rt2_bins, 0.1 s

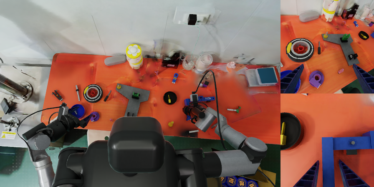R 341 -356 29, 52 10 -85, 10 -99 -6, 42. L 280 275 205, 67 -56 -49, -48 -83 29, 103. Camera 41 -34 1244, 31 0 -95, -1 -100 0

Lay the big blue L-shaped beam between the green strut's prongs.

0 129 128 126 128 128 128 153 128 128 128 128 128 128 0
